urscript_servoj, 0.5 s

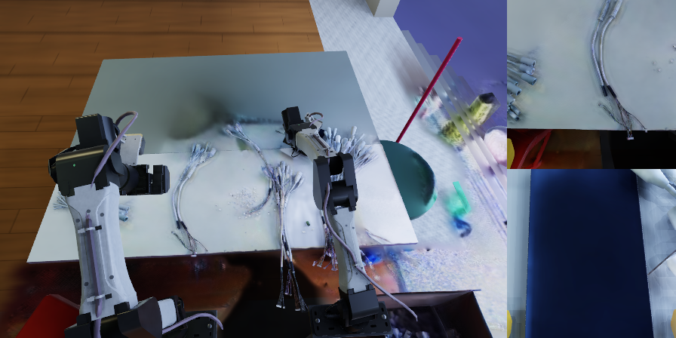R joints 10 151 126 -39 27 42, 600 -201 13, 47 -38 -80, -63 -78 0, 93. L joints 13 76 97 -84 6 12, 270 277 317, 46 1 -89, 1 -100 -1, 94. Camera -113 25 908, 57 -2 -82, -5 -100 -1
servoj([0.1665, 2.6304, 2.1957, -0.6780, 0.4777, 0.7350]) # right
rq_move(3) # right
servoj([0.2308, 1.3316, 1.6922, -1.4680, 0.0986, 0.2058]) # left
rq_move(0) # left

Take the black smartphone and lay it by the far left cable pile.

servoj([0.1643, 2.6107, 2.1728, -0.6860, 0.4426, 0.7083]) # right
rq_move(0) # right
